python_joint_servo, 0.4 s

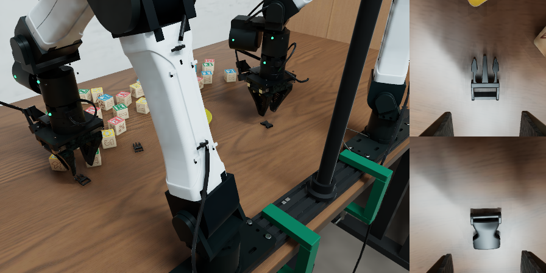R joints 28 92 52 -50 -1 33, 229 -132 47, -1 0 -100, -12 -99 0, 38. L joints 9 107 71 -54 0 -1, 324 308 45, -1 0 -100, 20 -98 0, 38. Camera -212 458 456, 62 -54 -56, -65 -76 0
right.servo_j([0.482, 1.606, 0.915, -0.874, -0.019, 0.584])
right.gripper.move(0.038)
left.servo_j([0.160, 1.866, 1.233, -0.938, -0.003, -0.016])
left.gripper.move(0.038)

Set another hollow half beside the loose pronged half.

right.servo_j([0.483, 1.642, 0.863, -0.794, -0.019, 0.593])
right.gripper.move(0.037)
left.servo_j([0.164, 1.884, 1.177, -0.863, 0.000, -0.011])
left.gripper.move(0.037)
